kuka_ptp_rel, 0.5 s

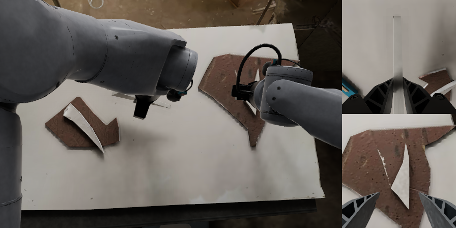R joints -34 -32 0 -108 127 15 -62, 388 -204 71, 29 -5 -96, -17 -99 0, 56. L joints -13 -93 59 -86 -65 41 -30, 386 90 76, 7 29 -96, -97 25 1, 12. Camera 145 -1 850, 25 1 -97, 0 -100 -1

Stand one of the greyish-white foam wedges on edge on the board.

R: PTP_REL {A1 -2.47, A2 -4.69, A3 -2.29, A4 9.07, A5 -3.68, A6 -0.68, A7 5.97}
R: GRIP(57.2)
L: PTP_REL {A1 7.65, A2 -1.77, A3 1.89, A4 6.57, A5 1.11, A6 -1.25, A7 2.05}
L: GRIP(0.0)
